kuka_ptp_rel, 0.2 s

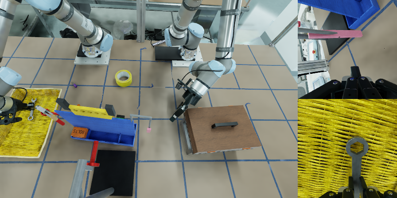R joints 55 -60 97 -115 -103 -46, 504 -634 33, -31 -6 -95, 20 -98 -1, 13. L joints -81 -108 -124 -1 49 121, 616 165 177, 55 -57 -61, -55 31 -78, 0. Camera 860 13 813, -48 5 -87, 1 100 5

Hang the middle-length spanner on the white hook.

R: PTP_REL {A1 0.00, A2 -0.23, A3 -0.18, A4 0.39, A5 0.00, A6 0.00}
R: GRIP(0.0)
L: GRIP(0.2)
